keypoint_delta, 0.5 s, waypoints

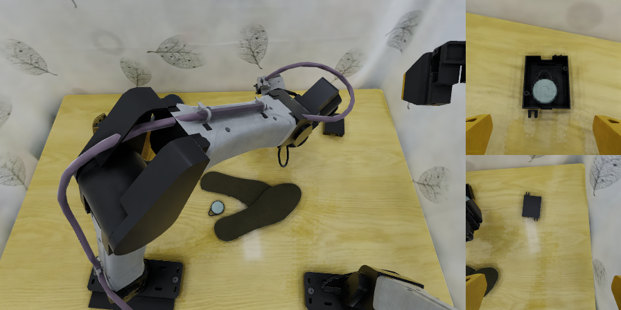R 291 257 208, 4 88 47, 100 0 -8, 94. L 64 494 331, -18 71 68, 97 1 24, 74. Camera 562, -4 91 41, 100 4 0

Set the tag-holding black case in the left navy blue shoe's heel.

R500500500500500500500500500 L498551519503503500494501498
